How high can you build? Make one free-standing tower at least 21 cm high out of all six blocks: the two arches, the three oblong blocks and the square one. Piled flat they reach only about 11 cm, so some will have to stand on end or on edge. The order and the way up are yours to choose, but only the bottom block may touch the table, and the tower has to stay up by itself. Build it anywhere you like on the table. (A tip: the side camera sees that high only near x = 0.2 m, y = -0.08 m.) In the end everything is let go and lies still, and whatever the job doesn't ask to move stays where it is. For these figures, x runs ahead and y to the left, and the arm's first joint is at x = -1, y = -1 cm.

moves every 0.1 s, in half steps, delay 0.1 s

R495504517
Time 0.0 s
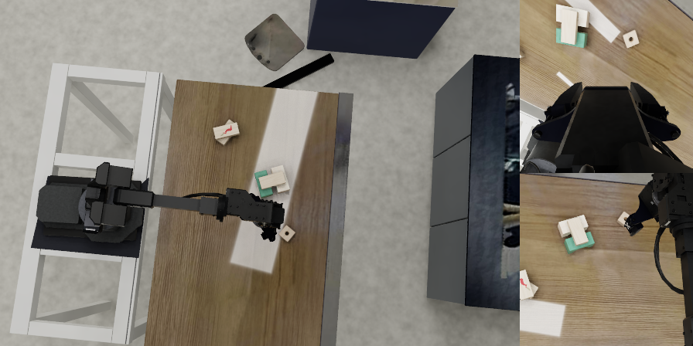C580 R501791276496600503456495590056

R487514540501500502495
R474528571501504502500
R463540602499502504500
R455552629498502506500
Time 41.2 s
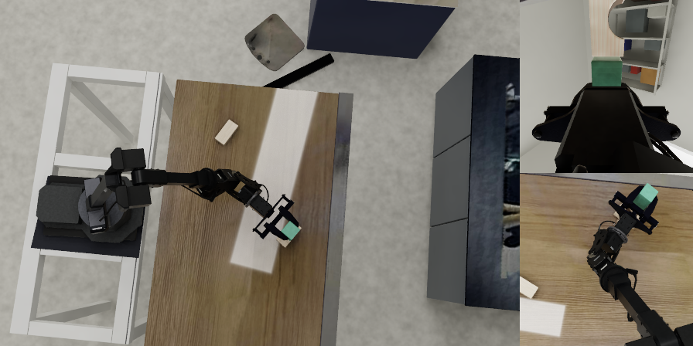C580 R518796270575499434434501425028

R501506504500500500522
R501506504499498502519
R501504504
R500504506
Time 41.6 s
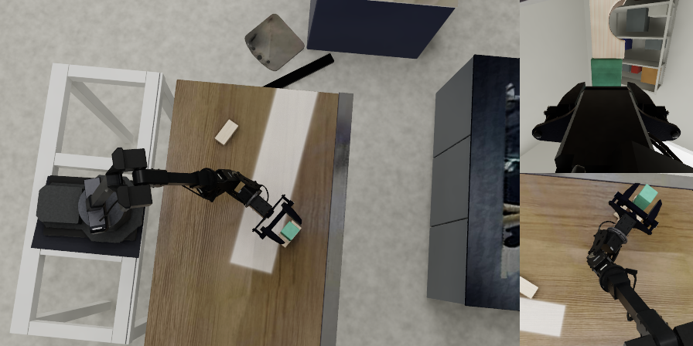C580 R518796269575499434434501425049

R501506504
R501502502
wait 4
R492498506504504499500
R484492512507506496500
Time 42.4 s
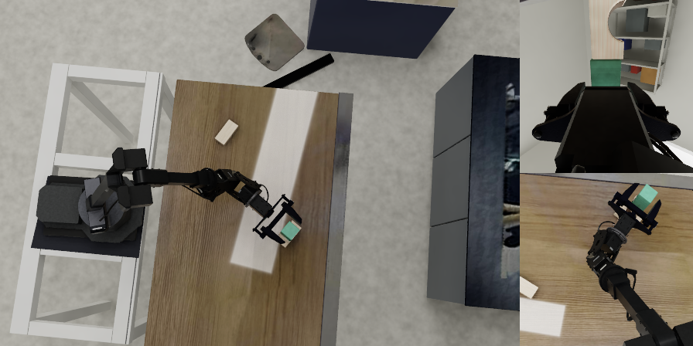C580 R518796270575499434434501425049

R471500537519512497500
R459506555530520498500
R455510579542524499500
R454514591551526498500
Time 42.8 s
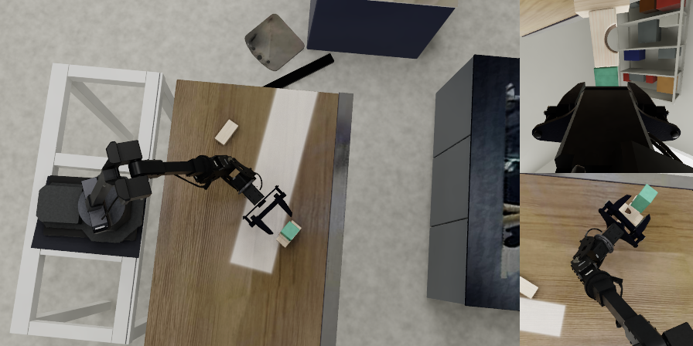C580 R511801276566513426425511435049

R458516590554528499500
R461514587556530499500
R464516581558532500500
R463516579561534498500
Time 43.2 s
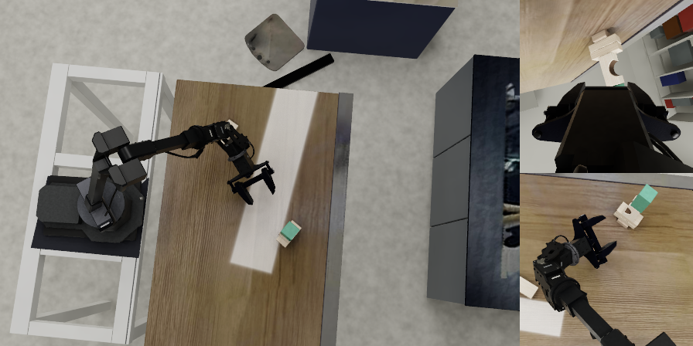C580 R501807293544547424411532468049

R468516578564536501500
R470516577566536502500
R471516575563536503500
R471516573563536505500
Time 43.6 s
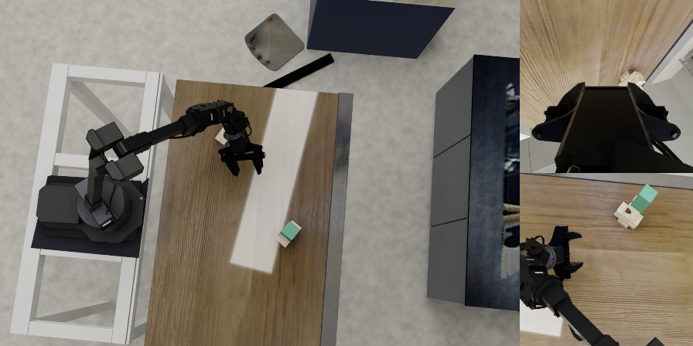C580 R493813308522578442406533508049

R472522577563536505500
R471522579560538507500
R467532580556536509500
R465542579553534513500
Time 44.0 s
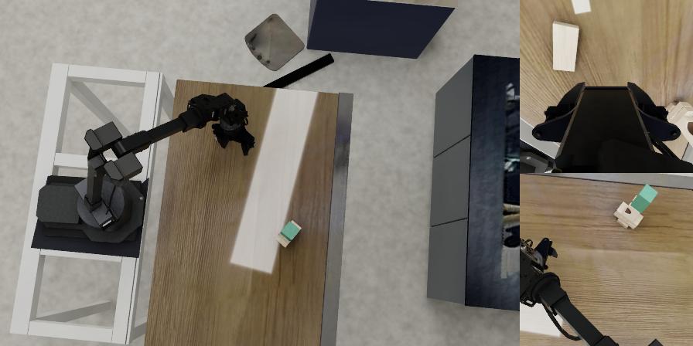C580 R487819323506597477412516544049

R472540561540526511500
R481534545529520506500
R490526522515512504500
R495516509505506504500
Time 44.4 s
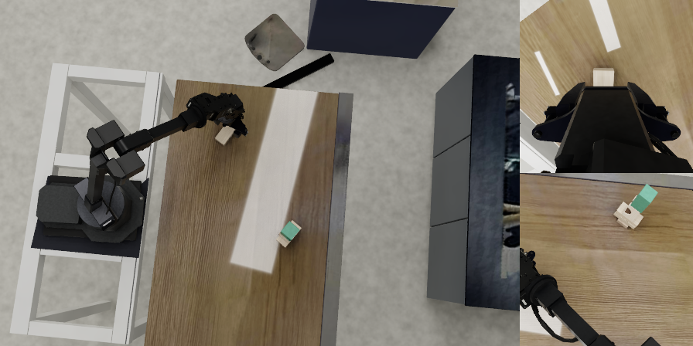C580 R483824333501600499419501558049

R499508504
R499504502
hold
hold
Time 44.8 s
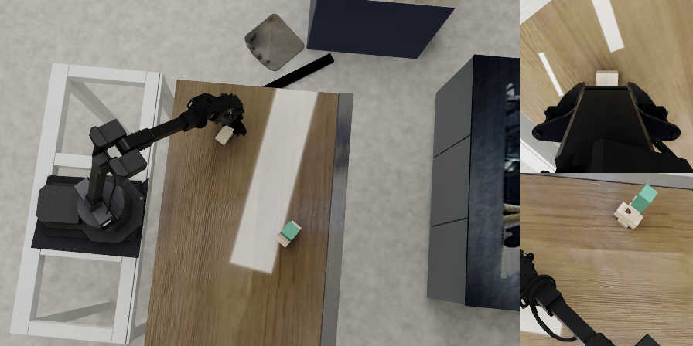C580 R483825334500600499419500559049

R504512499
R507526496502504499500
R504530495
R502528494
R501518496
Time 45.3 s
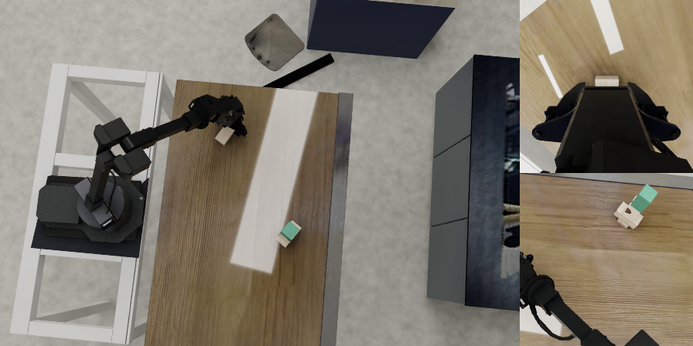C580 R484830334501600500419501559049

R501512496
R502506499502504501460
R501504498502502501460
R501502498500502500464
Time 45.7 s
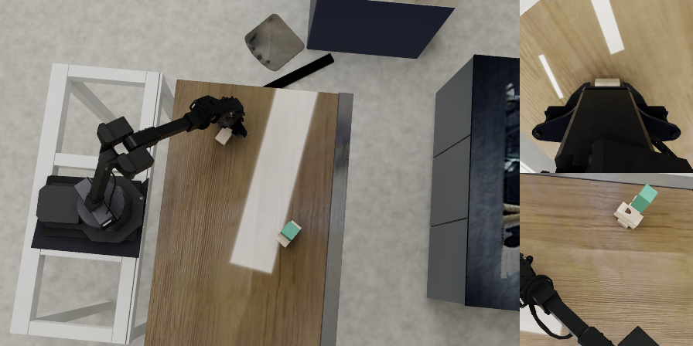C580 R484831334500600501419500559027

R501500498500502500474
R501502498500502500474
R502500499500502500474
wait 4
R506482502502498499490
R512464503505496495490
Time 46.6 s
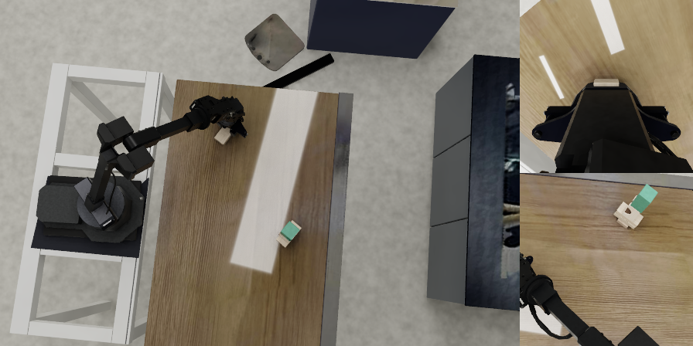C580 R484831334500600501420500560027

R530436498517494492490
R544414490527494491490
R572392475542500485490
R582386461551502481490
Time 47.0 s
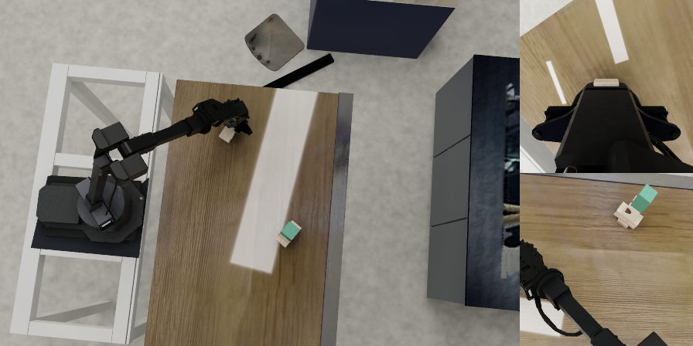C580 R489820334502598518416492554027

R581390442557508477490
R578396431557512475490
R568406422556516470490
R559416417557518468490
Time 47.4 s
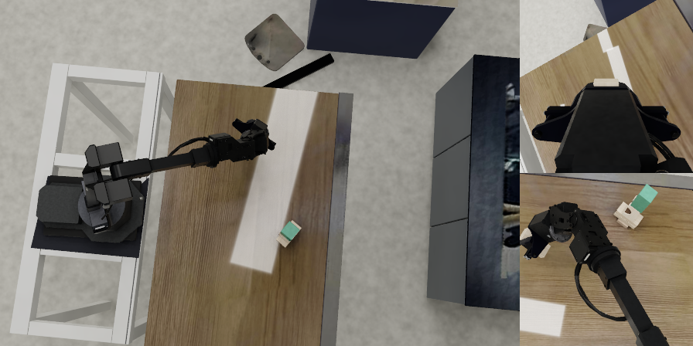C580 R504801325518582555416484551027

R551420408553520465490
R547424401550522462490
R541434393547522459490
R537442386545524459490
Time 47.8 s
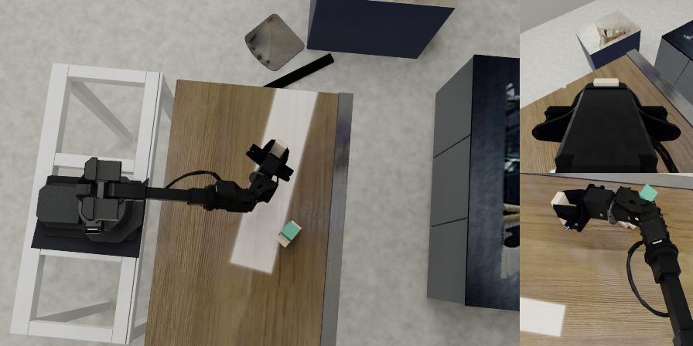C580 R513787310542548577417486554027

R532446374539524457490
R528448364534522453490
R516464361528520460490
R508480361524518465490
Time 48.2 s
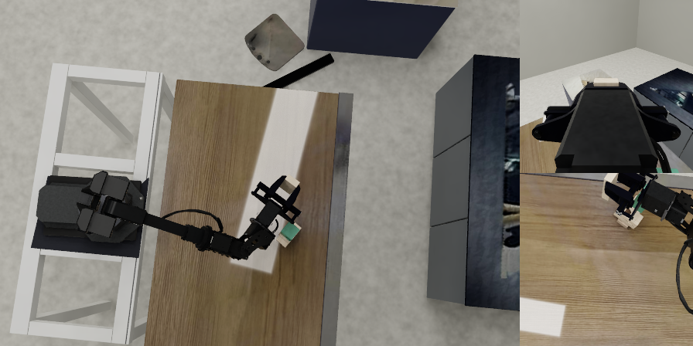C580 R517777287560512579421495561027

R501492394513512477490
R498506425506508487490
R498508464502502494490
R499508483
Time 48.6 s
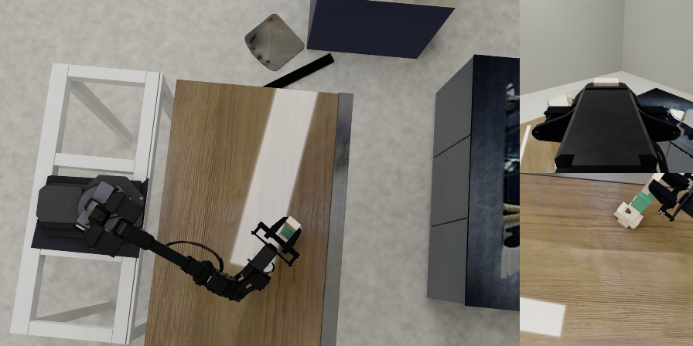C580 R518777272565500576424499565027

R499502496
hold
R499496498
R499496498
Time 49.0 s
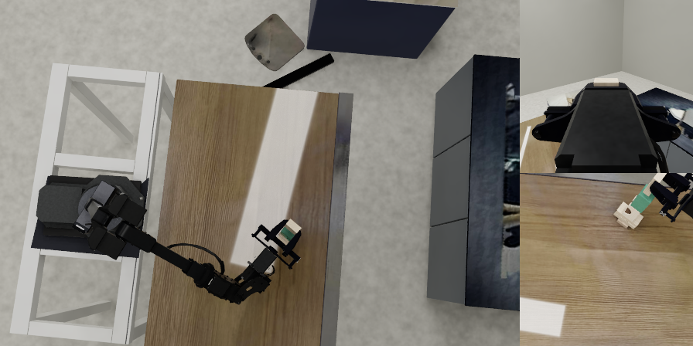C580 R518778272565500576424498565027

R499496498
R500496500
hold
hold
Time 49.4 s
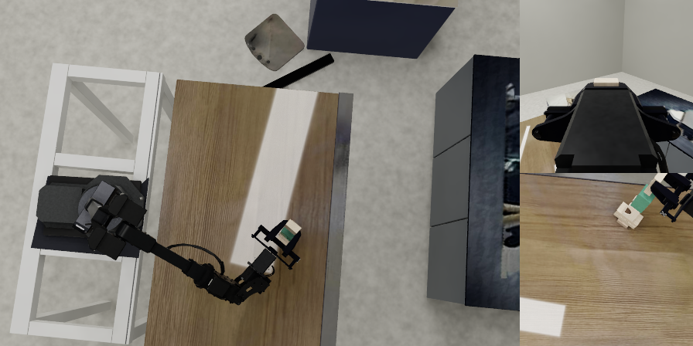C580 R518777272565500576424500565027

hold
R498510499
R496522499
R499524498
R499518498502502501490
R498516499
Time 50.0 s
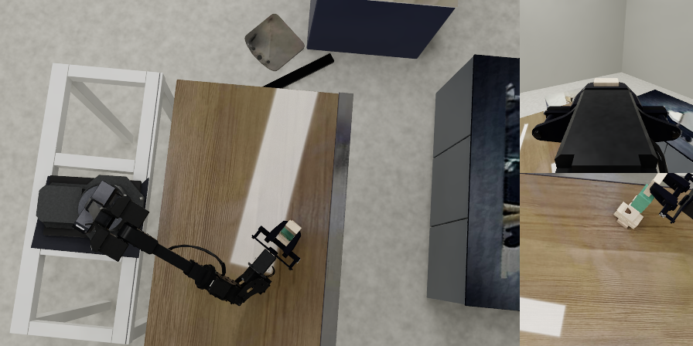C580 R518780272565499576424502565027

R498510499
R499506498501502502524
R499504498502502501524
R500502500502500501521
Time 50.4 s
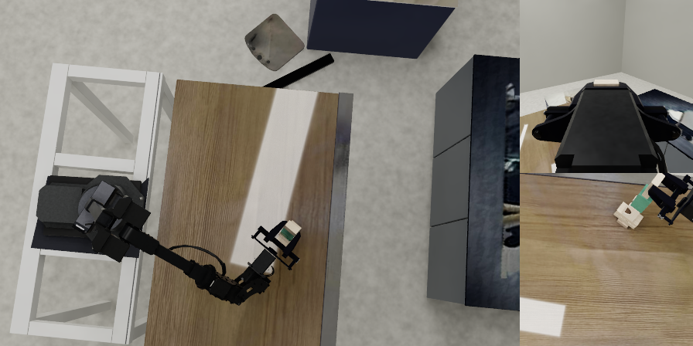C580 R518781271565499576424502565046

hold
hold
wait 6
R491494495
R484488491498498501500
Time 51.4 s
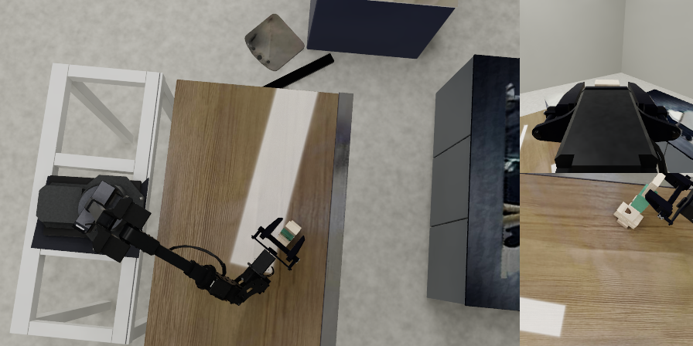C580 R517781271565499576424501565050

R472482473
R465482461
R460476451
R456476448
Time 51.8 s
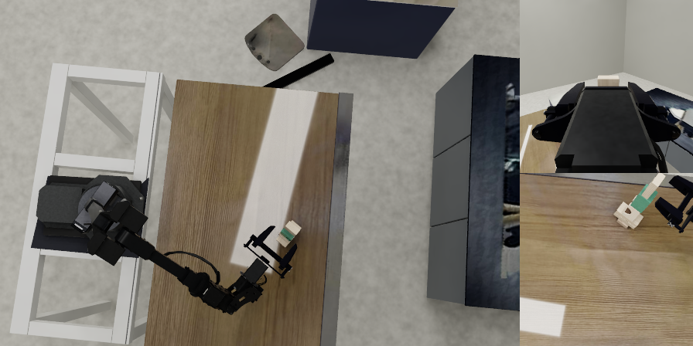C580 R512780265564499577423499564050

R465478455
R473480463
R486486482
R493490494
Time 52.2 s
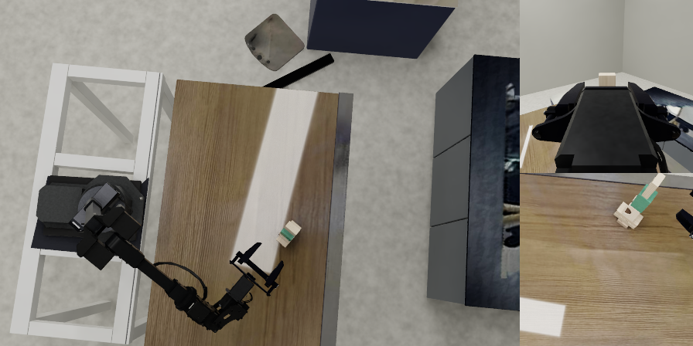C580 R506778258565499576424498565050

R498492501
R499494504
R497494503
R497492503
R498494501
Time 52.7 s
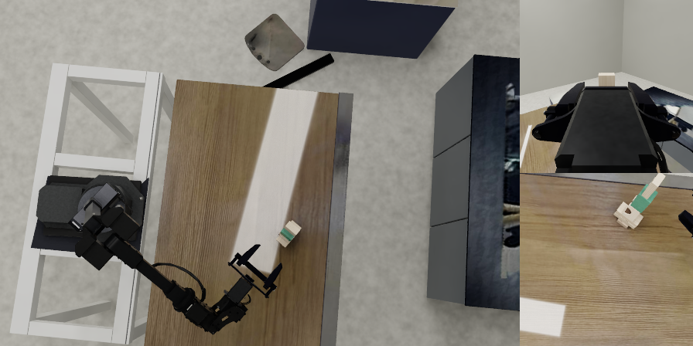C580 R506778258565499576424499565050

hold
hold
hold
hold
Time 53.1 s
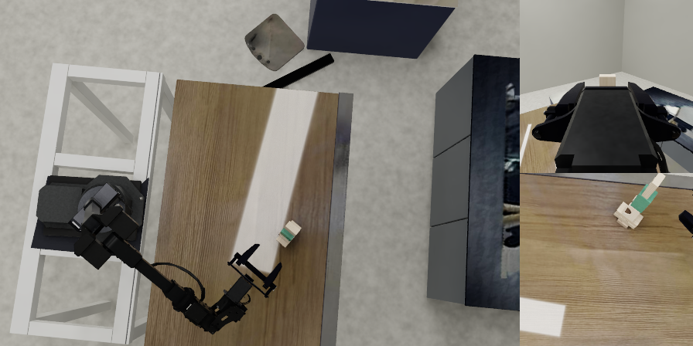C580 R506777259565499576424500565050

hold
hold
hold
hold
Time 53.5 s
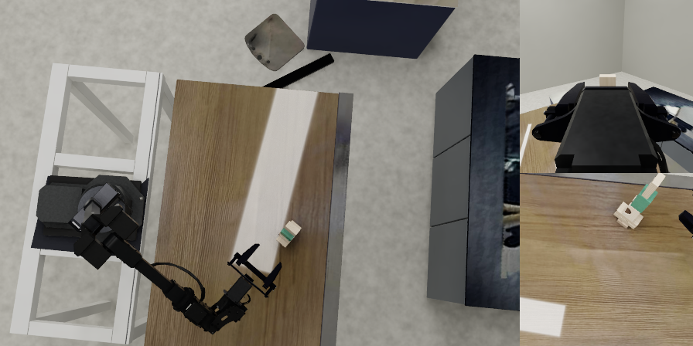C580 R506777259565499576424500565050

hold
hold
hold
hold
